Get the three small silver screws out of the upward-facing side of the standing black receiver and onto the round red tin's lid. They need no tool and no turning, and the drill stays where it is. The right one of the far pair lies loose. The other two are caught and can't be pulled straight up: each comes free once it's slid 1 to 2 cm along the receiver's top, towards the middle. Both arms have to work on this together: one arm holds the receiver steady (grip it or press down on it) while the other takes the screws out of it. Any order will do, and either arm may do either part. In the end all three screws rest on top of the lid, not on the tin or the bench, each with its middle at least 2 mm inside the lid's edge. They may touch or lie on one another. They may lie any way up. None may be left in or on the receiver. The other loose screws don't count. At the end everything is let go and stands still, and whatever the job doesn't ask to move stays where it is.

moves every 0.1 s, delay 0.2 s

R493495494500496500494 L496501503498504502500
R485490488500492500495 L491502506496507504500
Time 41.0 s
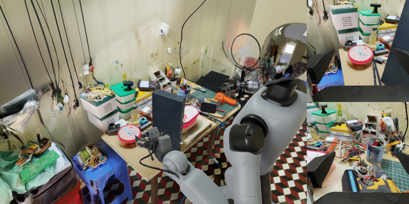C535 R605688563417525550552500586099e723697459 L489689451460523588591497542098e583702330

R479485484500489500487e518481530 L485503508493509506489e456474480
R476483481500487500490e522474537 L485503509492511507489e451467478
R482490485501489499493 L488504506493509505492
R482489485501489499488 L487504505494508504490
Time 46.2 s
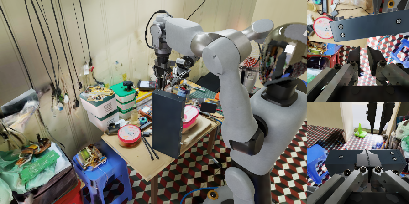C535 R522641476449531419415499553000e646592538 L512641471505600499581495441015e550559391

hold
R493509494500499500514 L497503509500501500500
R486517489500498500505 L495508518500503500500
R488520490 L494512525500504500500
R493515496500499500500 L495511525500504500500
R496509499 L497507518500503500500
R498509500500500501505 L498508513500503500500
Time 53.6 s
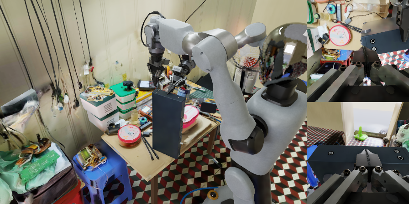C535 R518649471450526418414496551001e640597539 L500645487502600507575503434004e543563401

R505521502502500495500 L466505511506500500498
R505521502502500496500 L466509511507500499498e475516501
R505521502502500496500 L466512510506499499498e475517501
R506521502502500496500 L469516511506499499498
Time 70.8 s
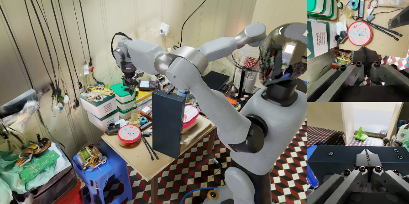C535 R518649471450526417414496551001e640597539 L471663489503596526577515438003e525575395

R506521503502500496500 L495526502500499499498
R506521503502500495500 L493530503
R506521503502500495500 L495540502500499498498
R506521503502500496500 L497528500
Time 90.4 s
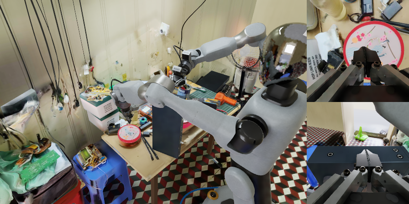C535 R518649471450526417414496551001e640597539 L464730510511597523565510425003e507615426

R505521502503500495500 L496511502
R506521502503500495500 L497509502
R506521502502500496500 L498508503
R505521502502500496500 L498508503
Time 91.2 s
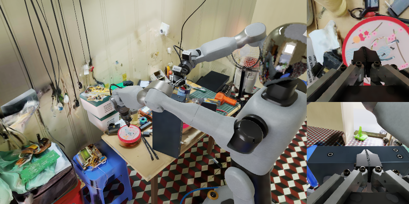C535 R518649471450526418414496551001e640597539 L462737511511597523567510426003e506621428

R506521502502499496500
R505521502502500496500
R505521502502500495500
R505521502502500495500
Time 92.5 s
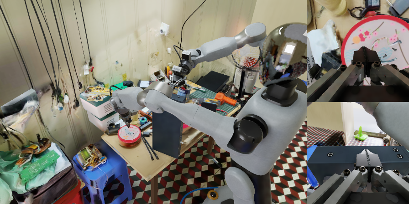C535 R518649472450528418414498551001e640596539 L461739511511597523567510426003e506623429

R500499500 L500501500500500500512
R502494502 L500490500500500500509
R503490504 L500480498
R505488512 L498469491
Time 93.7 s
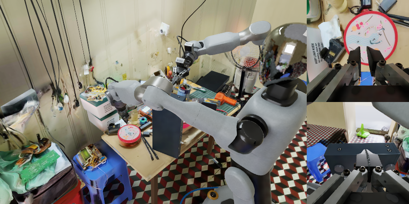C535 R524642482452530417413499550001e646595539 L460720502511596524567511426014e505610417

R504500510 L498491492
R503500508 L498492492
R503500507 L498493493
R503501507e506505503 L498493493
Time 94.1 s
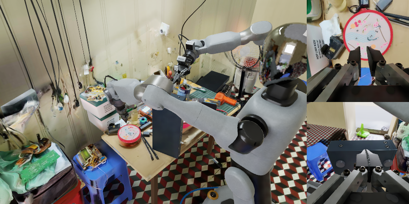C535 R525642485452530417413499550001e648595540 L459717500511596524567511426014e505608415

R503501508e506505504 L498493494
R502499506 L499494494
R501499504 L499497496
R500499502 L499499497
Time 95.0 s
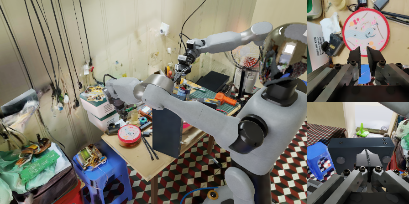C535 R527642488452530418414499550001e649596541 L459714497511596524567510426014e505606412

hold
hold
hold
hold
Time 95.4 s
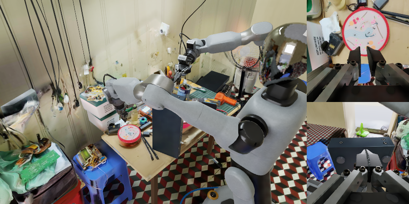C535 R527642488452530418414499550001e649596541 L459714497511597524567510426014e505606412

hold
hold
hold
hold
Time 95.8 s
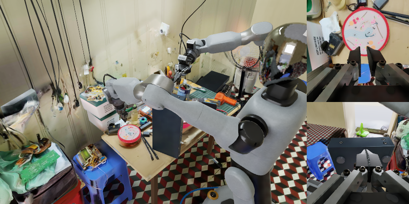C535 R527642488452530418414499550001e649596541 L459714497511597524567510426014e505606412

hold
hold
hold
hold
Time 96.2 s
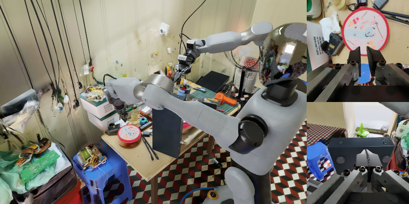C535 R527642488452530418414499550001e649596541 L459714497511597524567510426014e505606412

done
